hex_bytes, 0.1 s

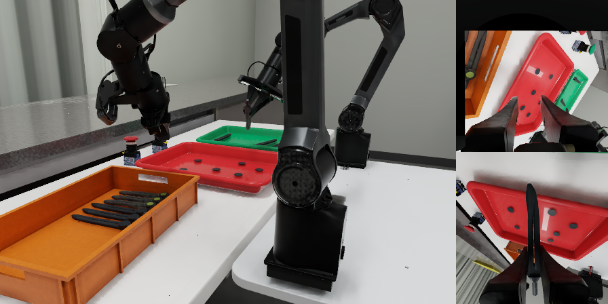R 59 152 969, -50 78 -38, 84 35 -41, 12. L -133 151 730, 12 81 58, -14 -56 82, 31. Camera 293, 0 27 96, 100 0 0

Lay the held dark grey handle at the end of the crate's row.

79B7D781882978F7EEFFF7C284982B7C67B47B8ACE
